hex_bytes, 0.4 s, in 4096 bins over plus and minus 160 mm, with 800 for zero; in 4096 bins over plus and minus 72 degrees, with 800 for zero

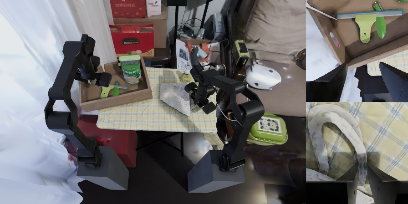R 231 872 487, 0 100 0, 54 0 -84, 10. L -288 699 504, -10 99 11, 97 12 -22, 51. Camera 887, -1 87 50, 100 1 0

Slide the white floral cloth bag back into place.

61589580280480F957EAA800800800800800800657
